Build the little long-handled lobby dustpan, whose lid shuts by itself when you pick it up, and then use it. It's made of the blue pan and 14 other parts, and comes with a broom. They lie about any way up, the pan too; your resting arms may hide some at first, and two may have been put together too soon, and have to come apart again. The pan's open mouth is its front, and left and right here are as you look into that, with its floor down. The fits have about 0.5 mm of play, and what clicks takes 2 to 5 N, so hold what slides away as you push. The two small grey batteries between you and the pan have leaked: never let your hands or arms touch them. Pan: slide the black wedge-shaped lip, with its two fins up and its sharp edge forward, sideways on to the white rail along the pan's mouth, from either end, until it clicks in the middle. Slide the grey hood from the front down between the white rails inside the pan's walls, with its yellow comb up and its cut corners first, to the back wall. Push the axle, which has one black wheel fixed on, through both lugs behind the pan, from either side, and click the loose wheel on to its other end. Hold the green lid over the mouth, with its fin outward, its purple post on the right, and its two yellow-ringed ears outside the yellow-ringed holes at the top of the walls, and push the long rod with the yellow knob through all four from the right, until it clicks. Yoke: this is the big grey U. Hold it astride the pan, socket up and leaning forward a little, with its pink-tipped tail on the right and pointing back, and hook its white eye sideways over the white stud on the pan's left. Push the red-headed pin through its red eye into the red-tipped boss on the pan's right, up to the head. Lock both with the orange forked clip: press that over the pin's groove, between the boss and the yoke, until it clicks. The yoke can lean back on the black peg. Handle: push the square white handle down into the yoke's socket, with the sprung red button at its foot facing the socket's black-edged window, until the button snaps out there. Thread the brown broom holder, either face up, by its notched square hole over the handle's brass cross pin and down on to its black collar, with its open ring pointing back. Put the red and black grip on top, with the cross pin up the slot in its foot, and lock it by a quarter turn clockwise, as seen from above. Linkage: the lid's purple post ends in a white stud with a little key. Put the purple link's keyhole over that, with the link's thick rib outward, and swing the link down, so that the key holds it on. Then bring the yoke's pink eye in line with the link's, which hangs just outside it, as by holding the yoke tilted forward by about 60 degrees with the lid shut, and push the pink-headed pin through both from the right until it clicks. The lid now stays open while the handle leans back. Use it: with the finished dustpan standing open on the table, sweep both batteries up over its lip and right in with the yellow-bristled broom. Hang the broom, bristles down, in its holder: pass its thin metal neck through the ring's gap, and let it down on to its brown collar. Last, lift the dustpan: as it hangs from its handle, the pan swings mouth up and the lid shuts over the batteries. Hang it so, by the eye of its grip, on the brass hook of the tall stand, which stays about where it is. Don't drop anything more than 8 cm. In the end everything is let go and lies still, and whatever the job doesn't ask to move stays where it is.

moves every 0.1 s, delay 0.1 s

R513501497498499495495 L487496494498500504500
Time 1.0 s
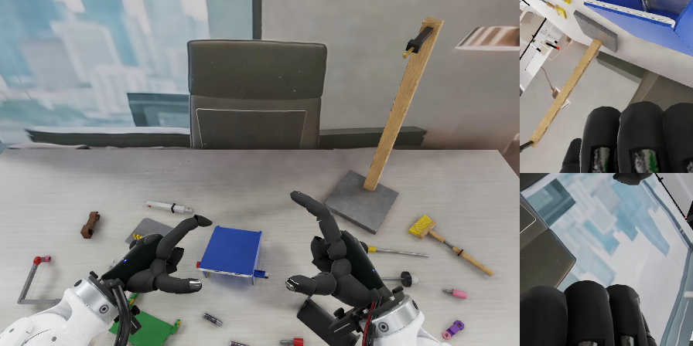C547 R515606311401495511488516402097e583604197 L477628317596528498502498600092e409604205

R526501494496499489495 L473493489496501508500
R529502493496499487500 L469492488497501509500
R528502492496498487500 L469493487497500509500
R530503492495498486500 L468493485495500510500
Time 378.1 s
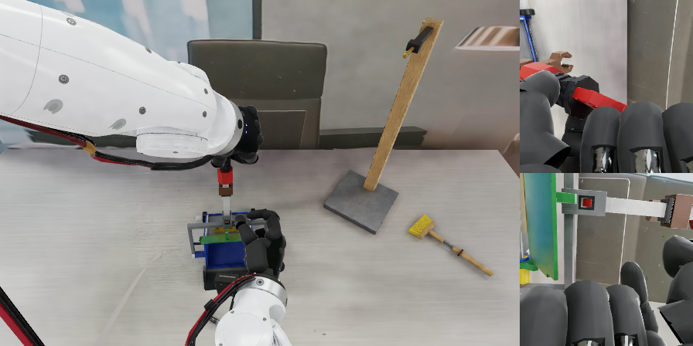C547 R498626339446471579445441441024e538614213 L488604356463591517567513573020e431504284

L496501498499517496490e475508498
L497501498499517496490e476510499
L498501499499517495490
L497501500499517496490
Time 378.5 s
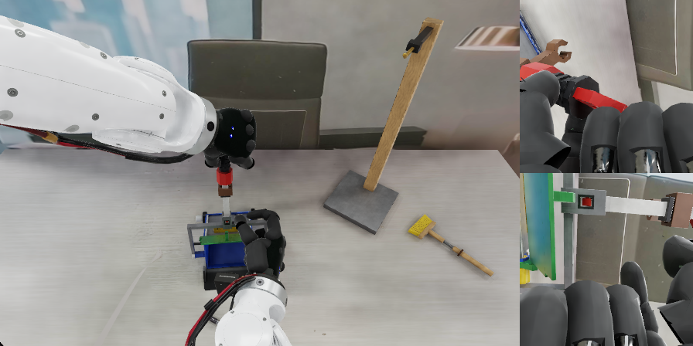C547 R498626339446471579445441441024e538614213 L488603355474593525585509552020e422506283

L496501501499517496490
L496501501499517496490
L496502501499517496490
L497501502499517496490e491516505
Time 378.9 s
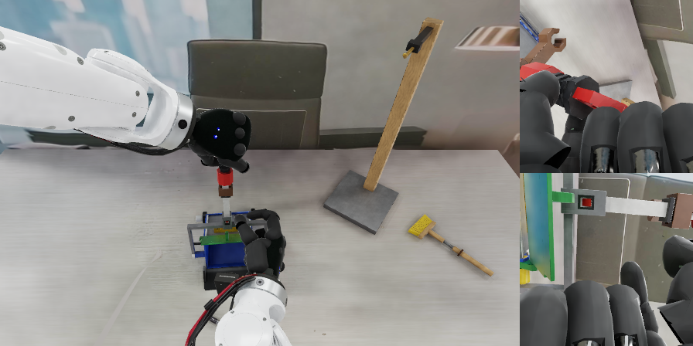C547 R498626339446471579445441441024e538614213 L488603354488595529596504527020e418509283

L496501502499517497490e493517507
L498501502499517496490
L498501502500517496490
L498502502500510498490
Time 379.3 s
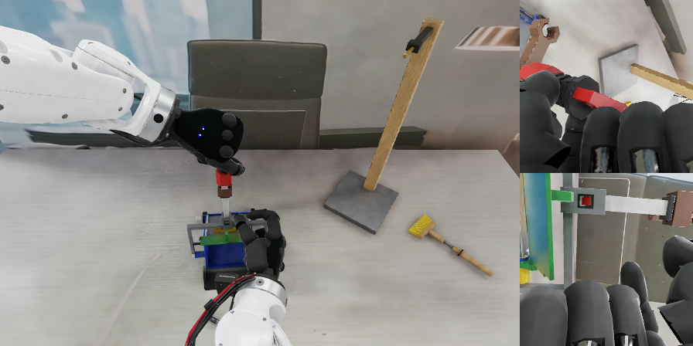C547 R498626339446471579445441441024e538614213 L487603354501595530600499501020e417514285

L499502502
hold
hold
hold
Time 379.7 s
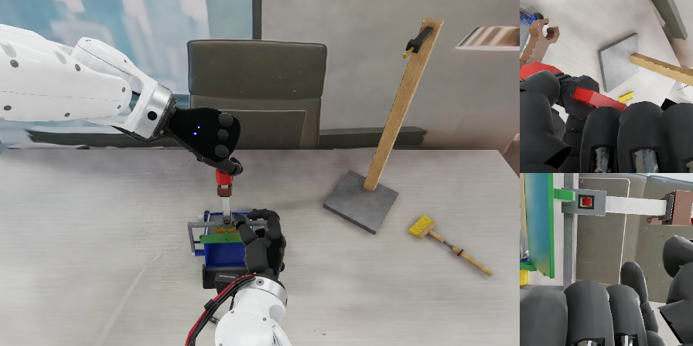C547 R498626339446471579445441441024e539615212 L487603355504595530600498495020e417516287

R515499499498499496500 L500500501500500500514
R530499498496498492500 L500500501500500500507
R538499497496498490500 L500499501
R538499496496498490500 L500498501500500500510
R538498496496498491500 L500498502500500500510
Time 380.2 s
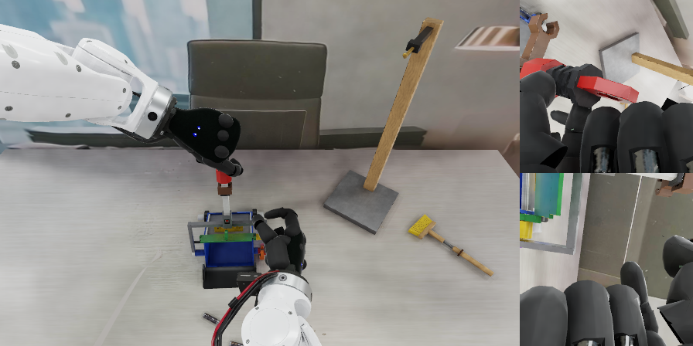C547 R508625339441481579441444442024e546615210 L487604355503595530600498495024e417517287

R537498496496498491500 L500498502500500500505
R537498497496498490500 L500495500
R538498497495498490500 L500491498
R537498497496498491500 L500488498
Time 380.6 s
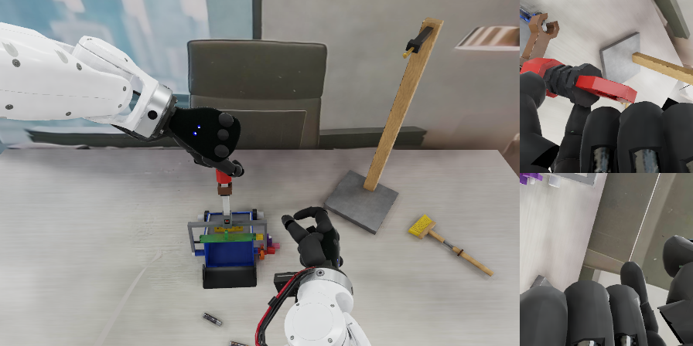C547 R522625338437494577436448444024e558615208 L487603354503596529600498495030e418516286

R537499498496498490500 L499480498
R538502498495498489500 L499473497
R536501499496498490500 L500471498
R535503501496497490500 L501481500
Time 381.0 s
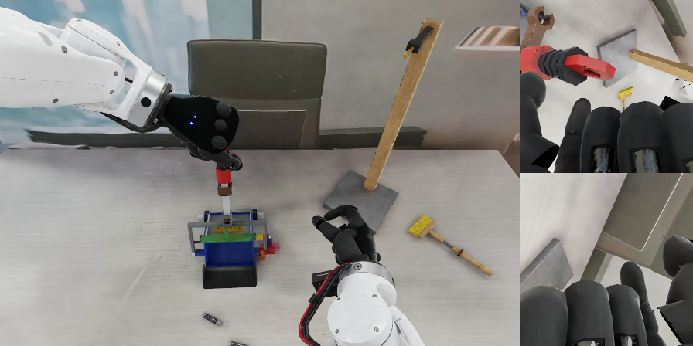C547 R537625337435508575431453445024e569613208 L486596353503596529600499495030e416512284

R536505502495497489500 L501492501e494501497
R535505502495498489500 L500497501e494503499
R534506504495498490500 L500498501
R535508506495497489500
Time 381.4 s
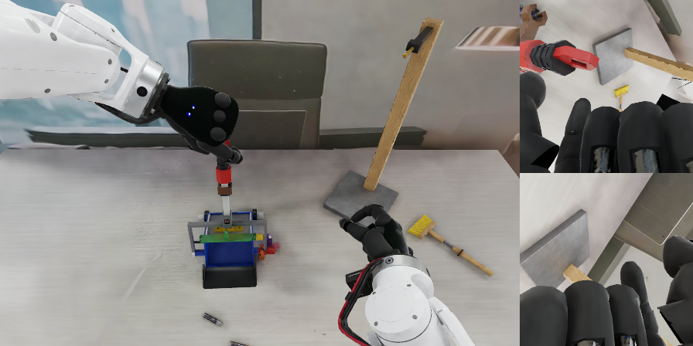C547 R550628338434523572427459445024e581609209 L487593352503596529600498495030e415511283

R534509506496497489500
R533511507495498489500
R533513508495498488500
R533512509495497488500
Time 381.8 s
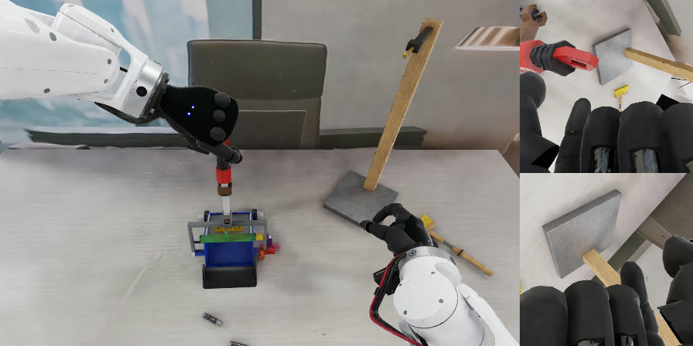C547 R563633340435537567424466445024e591605213 L486593353503596529600498495030e415512283

R533513509495497489500
R534514510495497488500
R533514510495497488500
R532514510495497489500
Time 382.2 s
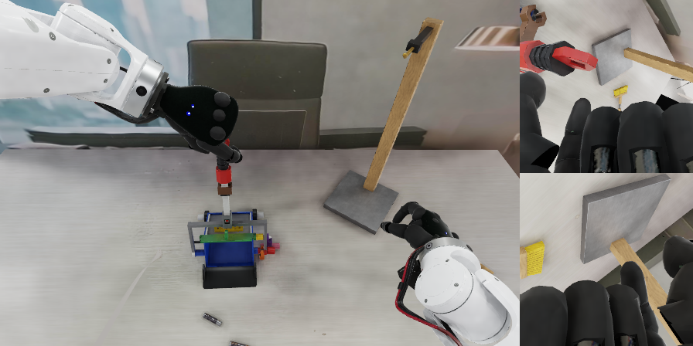C547 R575639344440552561421474444024e599600218 L486593353503595530600498495031e414512283

R532514510495497489500
R532514509495498488500
R532514509495498488500
R532515510494497489500
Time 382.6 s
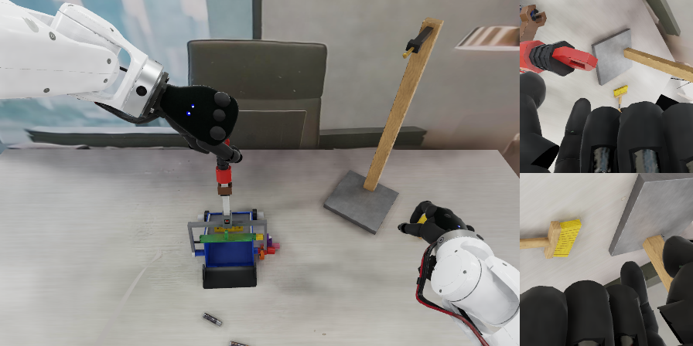C547 R588645347447565554420482443024e604596224 L486593353503595530600498495031e414512283

R532514510494497489500
R533513510495497489500
R532513510495497489500
R530513509495498490500
